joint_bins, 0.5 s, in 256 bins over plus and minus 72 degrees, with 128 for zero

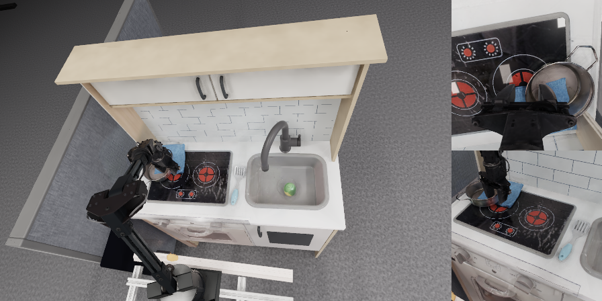R joints 21 24 11 2 54 28, 329 131 38, 0 0 -100, 14 99 0, 35. Camera 6 -251 764, 47 23 -85, 13 -97 -19

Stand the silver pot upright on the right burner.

128 128 128 128 128 128 174
